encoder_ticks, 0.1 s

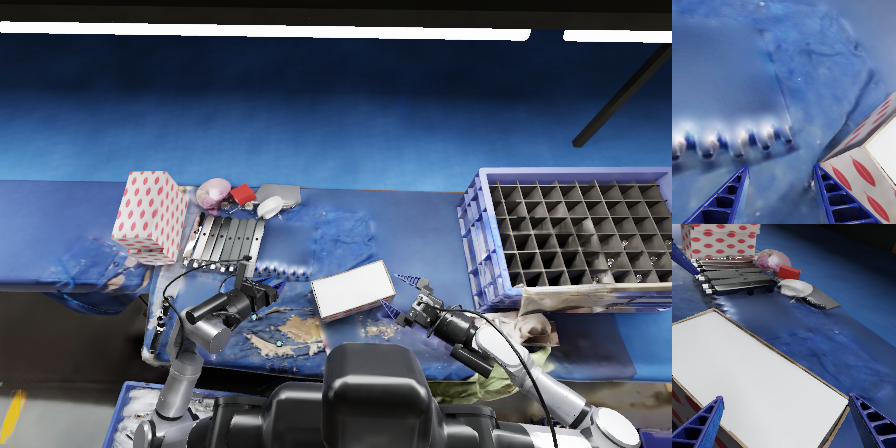R joints 2 -79 20 -133 29 -8 -16, 351 -111 156, 55 81 -21, 83 -52 20, 81. L joints 5 45 16 -135 67 65 77, 379 218 115, 66 -49 -58, -32 -87 37, 43. Camera 77 27 1132, 44 2 -90, 3 -100 -1
2074,1144,2278,531,2380,1957,1870,81,2107,2557,2232,511,2813,2791,2927,43

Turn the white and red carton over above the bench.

1600,1050,2608,626,2431,1887,2051,74,2091,2564,2192,526,2864,2833,2893,24
